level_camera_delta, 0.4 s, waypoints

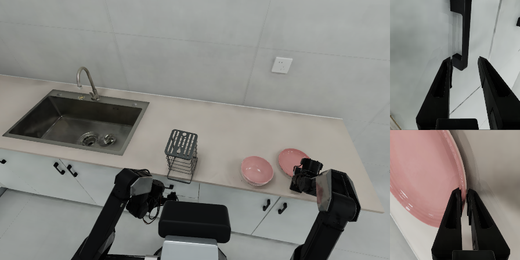R 495 858 489, 22 78 59, -28 63 -72, 5. L -156 972 477, 13 70 70, -13 72 -69, 27. Camera 876, 2 74 68, 100 -2 0

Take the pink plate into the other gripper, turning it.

R464409501506469489495 L574408411483517474501
